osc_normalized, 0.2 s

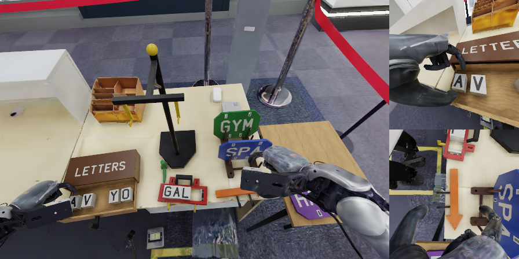R 395 -198 170, 0 32 -95, 100 6 2, 77, tips 72 58 132, 64 161 132, 38 110 68, 21 117 74, -1 120 70. L 377 379 61, 0 -32 -95, -100 -2 0, 50, tips 54 -88 138, 45 -157 139, 17 -115 74, -1 -124 83, -22 -128 77. Camera 227 -36 638, 58 0 -82, -4 -100 -3

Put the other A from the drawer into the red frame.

[0.000, 0.000, 0.000, 0.000, 0.000, 0.000, -0.50, 0.000, 0.000, 0.000, 0.000, 0.000, 0.000, 0.000, 0.000, 0.000, 0.000, 0.000, 0.000, 0.000, 0.000, 0.000, -0.004, 0.025, -0.003, -0.020, 0.011, 0.002, 0.00, 0.000, 0.000, 0.000, 0.000, 0.000, 0.000, 0.000, 0.000, 0.000, 0.000, 0.000, 0.000, 0.000, 0.000, 0.000]
